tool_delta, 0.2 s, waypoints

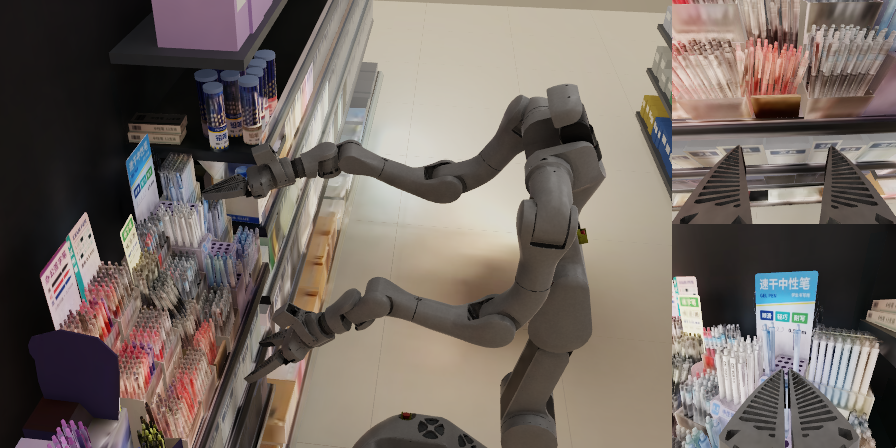R -345 1060 1692, -96 21 -20, -21 -4 98, 5. L -204 1361 1367, -75 65 14, 19 1 98, 119. Base. Camera 1385, 0 56 83, 100 0 0

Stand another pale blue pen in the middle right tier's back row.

R489500505500500500495 L500500500500500500499 B500500500
